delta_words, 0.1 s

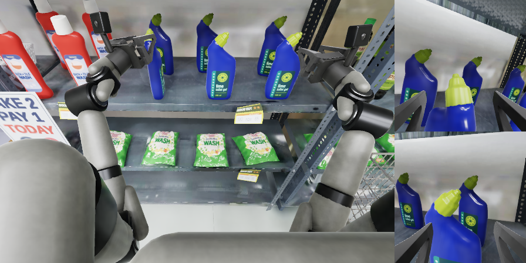R 317 226 534, -26 -14 95, 96 0 27, 65. L -151 211 570, 46 -20 86, 83 -24 -50, 72. Base. Camera 419, 0 71 70, 100 0 0

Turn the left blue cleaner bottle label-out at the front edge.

R right 0 tipaway 0 open 1 L right 3 down 1 near 1 tipaway 1 ccw 8 tipleft 3 open 2 B500500500
